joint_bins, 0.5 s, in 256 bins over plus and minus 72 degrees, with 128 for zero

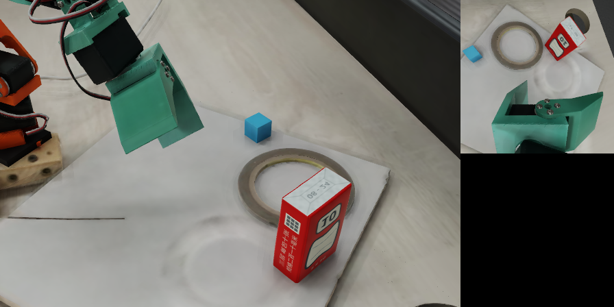R joints -10 -38 35 55 -53, 168 24 88, 51 8 -85, 54 -80 25, 79. Camera 395 -256 361, -42 65 -63, 84 54 1

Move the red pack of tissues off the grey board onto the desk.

123 171 110 66 76 225
